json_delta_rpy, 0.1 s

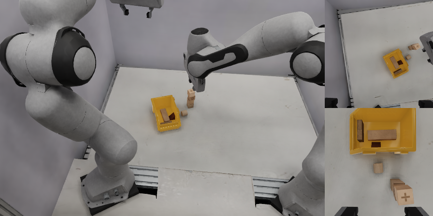R 436 79 214, 0 1 -100, 94 34 0, 44. L 425 319 562, 0 -1 -100, -15 -99 1, 78. Camera -434 123 993, 67 8 -74, 11 -99 0

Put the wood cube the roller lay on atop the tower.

{"done": true}
